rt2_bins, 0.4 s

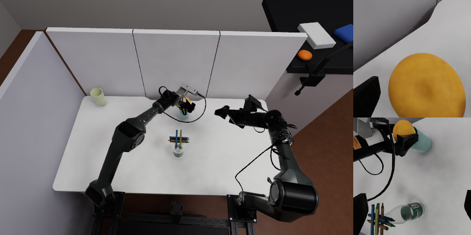R 330 -207 290, 47 58 -67, 2 -76 -64, 99. L 510 -35 133, 48 -32 -82, -56 -83 0, 99. Camera -115 -3 1005, 52 1 -86, 3 -100 1

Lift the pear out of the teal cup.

0 128 128 128 128 128 128 0 128 128 128 128 127 128 15
